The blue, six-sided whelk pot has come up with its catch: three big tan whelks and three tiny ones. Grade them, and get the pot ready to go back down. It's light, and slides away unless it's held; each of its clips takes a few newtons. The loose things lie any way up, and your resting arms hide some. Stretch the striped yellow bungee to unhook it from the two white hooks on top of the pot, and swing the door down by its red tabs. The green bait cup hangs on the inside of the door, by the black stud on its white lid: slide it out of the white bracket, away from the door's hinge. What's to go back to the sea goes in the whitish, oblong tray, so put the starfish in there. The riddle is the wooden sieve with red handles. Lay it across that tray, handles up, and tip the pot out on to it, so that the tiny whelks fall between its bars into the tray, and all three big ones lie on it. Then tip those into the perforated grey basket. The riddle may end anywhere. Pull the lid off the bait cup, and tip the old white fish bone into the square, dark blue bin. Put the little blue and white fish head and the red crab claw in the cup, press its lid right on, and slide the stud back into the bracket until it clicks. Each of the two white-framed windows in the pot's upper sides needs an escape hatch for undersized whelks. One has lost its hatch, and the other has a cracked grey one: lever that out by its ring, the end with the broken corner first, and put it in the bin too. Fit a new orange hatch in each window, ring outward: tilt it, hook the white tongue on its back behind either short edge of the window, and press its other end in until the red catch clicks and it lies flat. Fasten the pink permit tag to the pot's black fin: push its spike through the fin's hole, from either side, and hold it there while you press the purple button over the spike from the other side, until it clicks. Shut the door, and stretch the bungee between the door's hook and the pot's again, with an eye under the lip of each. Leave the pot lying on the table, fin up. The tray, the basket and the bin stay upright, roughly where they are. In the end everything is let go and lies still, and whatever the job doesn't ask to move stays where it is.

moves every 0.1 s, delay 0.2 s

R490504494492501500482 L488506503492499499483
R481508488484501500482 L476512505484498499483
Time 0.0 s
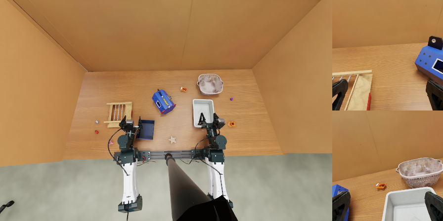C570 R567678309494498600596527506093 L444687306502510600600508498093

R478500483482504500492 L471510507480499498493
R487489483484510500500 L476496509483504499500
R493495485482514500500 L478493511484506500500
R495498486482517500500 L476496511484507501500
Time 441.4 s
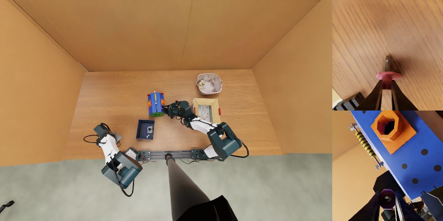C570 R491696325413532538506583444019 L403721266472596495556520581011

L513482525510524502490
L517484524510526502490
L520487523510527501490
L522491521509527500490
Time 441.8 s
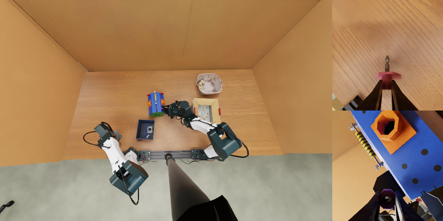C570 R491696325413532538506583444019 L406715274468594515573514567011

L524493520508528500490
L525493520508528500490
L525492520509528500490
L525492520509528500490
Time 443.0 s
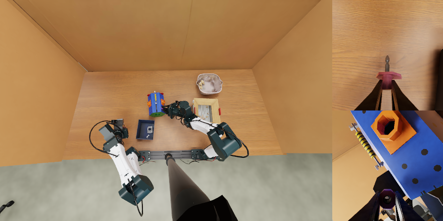C570 R491696325413532538506583444019 L424708291495583555600506499012

L527490520511529500490
L527490520511529500490
L528488520512529501490
L528486520512529501490
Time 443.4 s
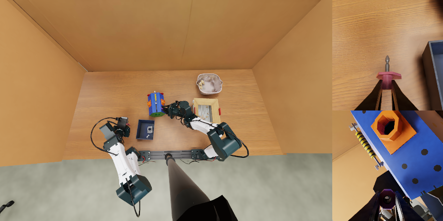C570 R491696325413532538506583444019 L431707297510578562596508474012

L527485520512529500490
L526483521513529500490
L525479523515529501490
L524475525516529502490
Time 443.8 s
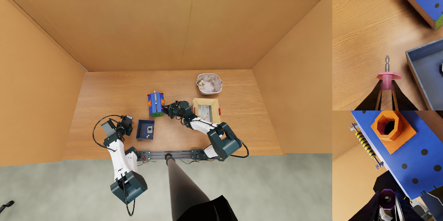C570 R491696325413532538506583444019 L437708300526575561588508453012

L523472526517528502490
L523474525516528502490
L524475524516528501490
L523475524517528501490
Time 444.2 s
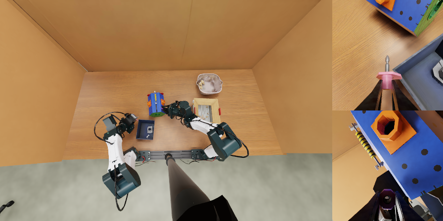C570 R491696325413532538506583444019 L444705306542569559573513433012

L523475524517528501490
L523475524517528501490
L524475524517528501490
L524476522516528500490
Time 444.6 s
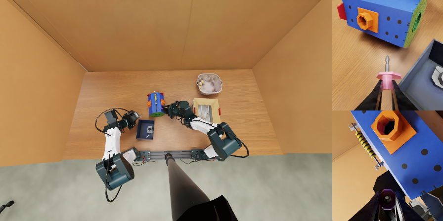C570 R491696325413532538506583444019 L450703312557564552553521418012

L524477521516528499490
L524478521517528499490
L524478520517526499490
L518480515514520499490
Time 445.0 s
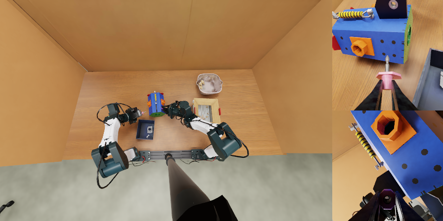C570 R491696325413532538506583444019 L457700318570559540526530408012

L517482512512513499490
L517484510509508498490
L518486508506506498490
L515487507504504497490
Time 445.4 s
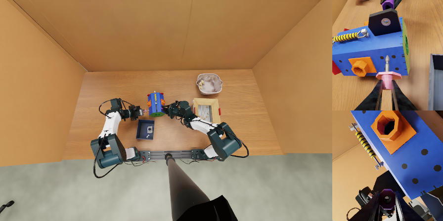C570 R491696325413532538506583444019 L461699320575557534514537408012

L514487507503502497490
L513487506503501497490
L514488505501501497490
L513489502501501497490
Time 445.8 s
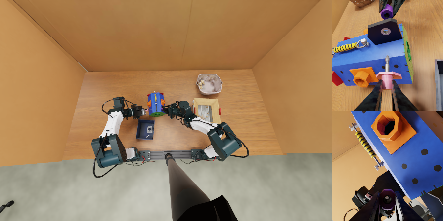C570 R491696325413532538506583444019 L465698322576556534511540409012

L510490501501501497490
L506491501
L505491500
L505491500
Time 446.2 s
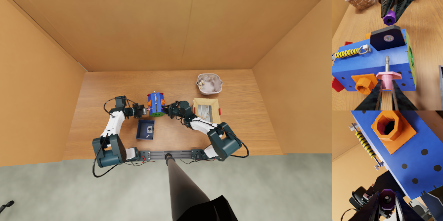C570 R491696325413532538506583444019 L467697322576555534511540409012

L505491500
L505491500
L504492500
L502494501
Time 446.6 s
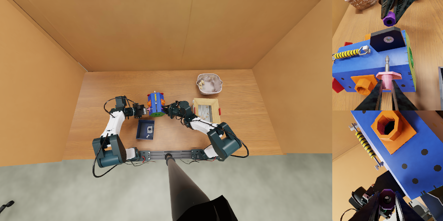C570 R491696325413532538506583444019 L468696322577555534511540409012

L501497501
L500498501
L500498501
hold
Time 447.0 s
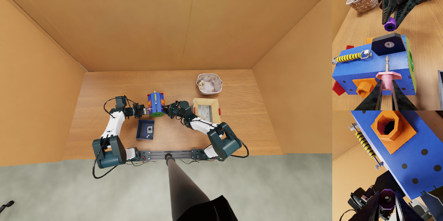C570 R491696325413532538506583444019 L468696322577554533512540409012

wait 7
R498500499 L502499501
R496499499 L505500500
R494498499 L507500499
R494497500 L508503497
R496497501 L505506495496499500490
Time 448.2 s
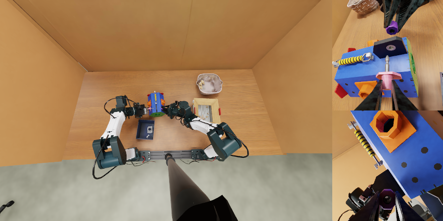C570 R490696324413532537507583444019 L470694323578552535510544411011

R497496503 L502510494495498500490
R498496503 L499511494495498501490
R498496503 L499512494495498501490
R498496503 L499512494495499501490
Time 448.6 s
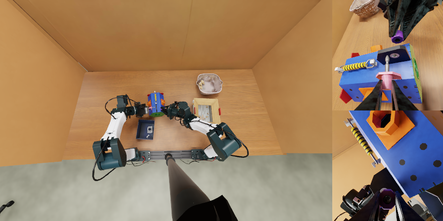C570 R490697324413533537507582444019 L471693323578552535511544411011

R498496503 L499512494495499501490
R499496503 L499511494496499501490
R499497502 L499509495497499501490
L499506497
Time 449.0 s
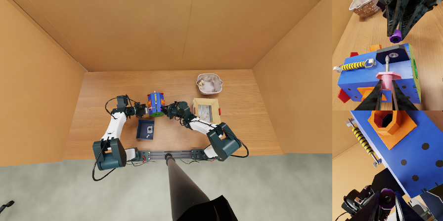C570 R489696324413532537506583444019 L471694322578553534511542410011

L499502499
L500501500
hold
hold
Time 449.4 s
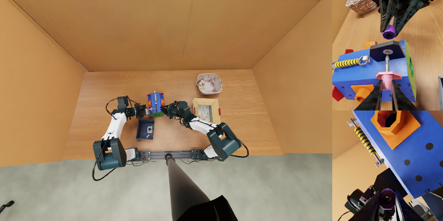C570 R489695324413532538506583444019 L471696321577554534511541409011

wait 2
L501499501
L503499501
L505499501
L505499501
L505499500
L504499500
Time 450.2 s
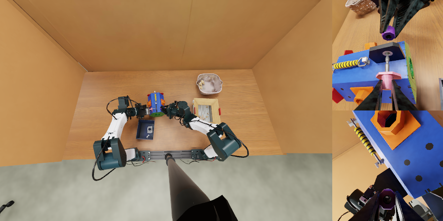C570 R489695324413532538506583444019 L472696322577554534511541409011

L503499500
hold
hold
hold
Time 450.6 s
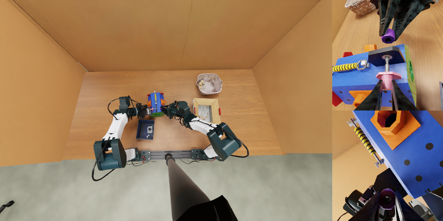C570 R489695324413532538506583444019 L473696322577554534511540409011

hold
L503499501
L507499501
L509500500
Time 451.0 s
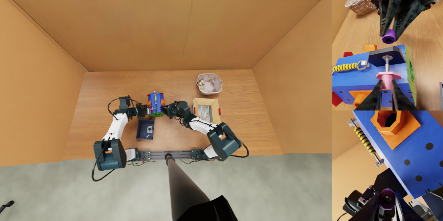C570 R489695324413532538506583444019 L474695322577554534511541410011

L509500500
L506500500
L506500501
L506500501
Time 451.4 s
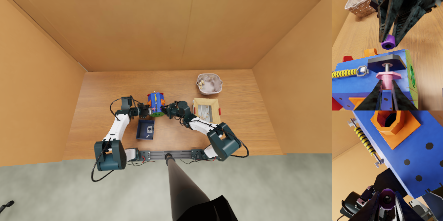C570 R489695324413532538506583444019 L476695322577554534511542410011

L505500500
L503500500
hold
hold
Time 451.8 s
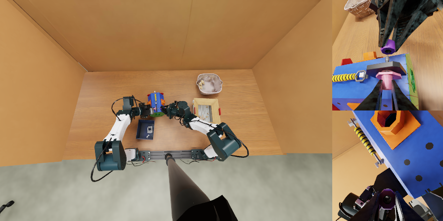C570 R489695324413532538506583444019 L478695322577554534511541409011

hold
hold
R499500500
R497501500
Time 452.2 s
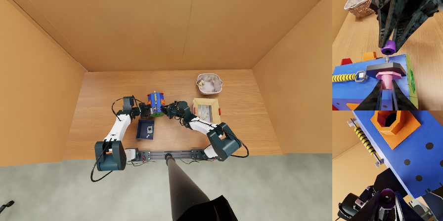C570 R489695324413532537506583444019 L478695322577554534511541409011

R496500500
R495501501
R495502501
R496504501
R496505501
R497505501
